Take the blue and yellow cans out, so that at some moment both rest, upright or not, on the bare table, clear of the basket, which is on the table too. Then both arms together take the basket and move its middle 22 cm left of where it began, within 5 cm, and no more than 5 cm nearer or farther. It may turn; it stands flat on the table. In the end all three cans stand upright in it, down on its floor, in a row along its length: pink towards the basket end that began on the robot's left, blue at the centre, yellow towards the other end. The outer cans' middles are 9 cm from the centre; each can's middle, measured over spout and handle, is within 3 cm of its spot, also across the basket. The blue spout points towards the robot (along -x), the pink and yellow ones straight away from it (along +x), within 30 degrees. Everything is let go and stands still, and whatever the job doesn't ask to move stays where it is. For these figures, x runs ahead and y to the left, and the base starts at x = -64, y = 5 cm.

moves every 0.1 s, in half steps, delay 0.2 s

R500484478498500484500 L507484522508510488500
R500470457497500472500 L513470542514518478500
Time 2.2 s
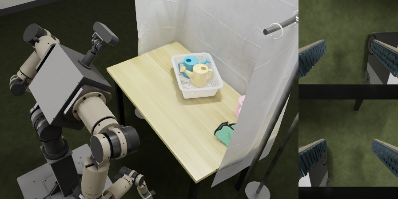C546 R499913443515599506556496417076e441809398 L357925609510599506555500417076e304803582

R493464452499494476500e452446446 L506468545513520480500
R495460453502486475500e461440439 L508466546513522480500
R494460451503478481500 L513464549513522480500
R489460447503476488500 L515462550513524480500
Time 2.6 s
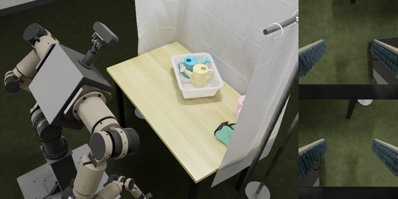C546 R500906435534594507557485419076e433800390 L360919618527595513544500410076e298798585

R489456445503474492500 L516458552513526480500
R487456443502472497500 L518456553512526482500
R490454446503468499500 L521450555511526483500
R493452445502468501500 L523448556511526483500
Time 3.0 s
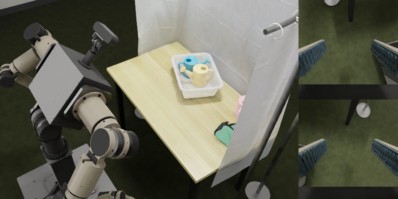C546 R498896424540590518571482432076e430785375 L364910629545588516526504404076e290792594

R500450452502470504500 L524446554511528483500
R506448458503470509500 L524442554512528486500
R513446470503470514500 L528438552512530486500
R516446479503470514500 L530436549510530485500
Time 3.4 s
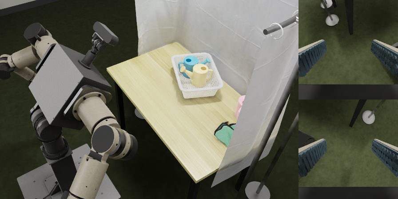C546 R498885414532590529585486450076e441766360 L370897641559580512506510401076e286785609

R517448492502470516500 L530436549510530488500
R522448503498470518500 L533436548509530489500
R524446514498468518500 L539434542509530489500
R525448524497470519500 L541432539511530490500
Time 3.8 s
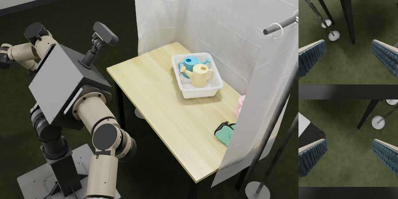C546 R501873411514592536596497471076e469746352 L377882652569572502484518403076e285777626

R527448535495470518500 L544432536511530490500
R527448542493470517500 L546432532511532490500
R528450549490470515500 L551430528513530492500
R528448556490468512500 L555428526513530492500
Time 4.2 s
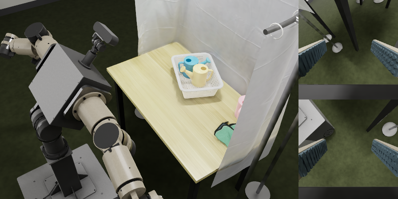C546 R507861417492593535599512493076e502729363 L387867661574566490463528411076e289769641

R527448565491468511500 L556428520513530492500
R526448570491470506500 L557428516514530493500
R521448574491468503500 L559426508514530493500
R519446577492468502500 L562426505514530493500
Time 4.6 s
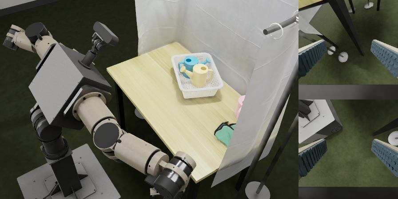C546 R513849431476594524597521515076e525714390 L400850666575563479446540426076e296762654

R518446579492468497500 L561424502514530493500
R519446580494466494500 L563422499517530492500
R519446580496466492500 L562422493519528493500
R519446580497468491500 L560422489519528493500
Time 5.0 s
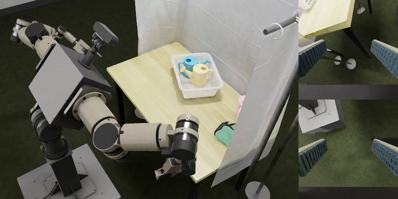C546 R517836450471595510589523540076e528699421 L415831666572562467432552448076e306756663

R519446580498470489500 L558420485520528494500
R522446579499470487500 L556418484521526497500
R524446580500468486500 L555418479524524497500
R526444580498470484500 L554418476526524498500
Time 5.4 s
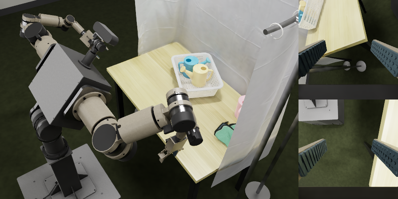C546 R521823468478597502578517560076e521690440 L427814663566565462425560472076e315751670

R529444579499472483500 L550414471526524498500
R534446580500474481500 L549414470527520499500
R536444579500476481500 L544414467529520500500
R538444577499476480500 L541412463529520500500
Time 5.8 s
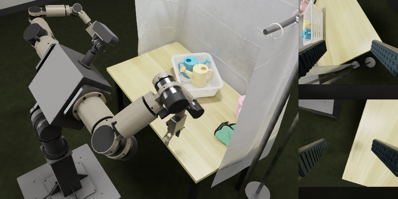C546 R527813484489599498567509574076e511684452 L437798657561571464423564495076e325743674

R538444577497478479500 L538412460532516499500
R538444577497480479500 L533414457533514500500
R538444577497480479500 L528414454532510499500
R538446577495482478500 L526414453533508498500
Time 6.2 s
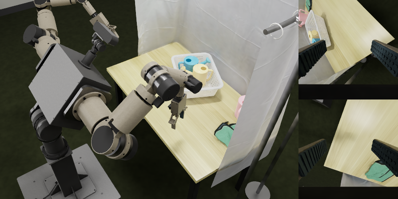C546 R537798504507600496551500586076e500683464 L447776647555580475424560523076e340725675

R535446578498482477500 L525414452535506497500
R532446579500480478500 L525414452535504494500
R516470544499488487500 L513450473519504496500
R502496508 L503488495
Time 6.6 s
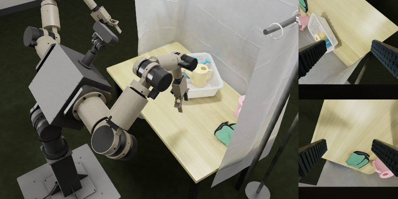C546 R544787519523597496540494592076e494685471 L451760638556582492426554539076e348708670

hold
hold
hold
B505502506
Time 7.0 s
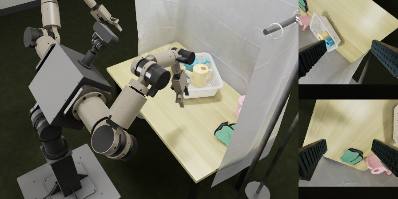C546 R545785523527596497536493593076e493686474 L453756636557582495427553543076e350702667

B510503510
B515504515
B518505516
B519506518
B519506518
B519506518
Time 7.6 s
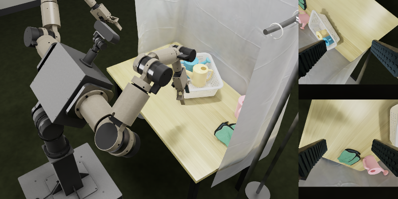C546 R547785530527596497534493594076e495686480 L452756641557582497426553541076e349702669

B519506518
B519506518
B519506518
B519506518
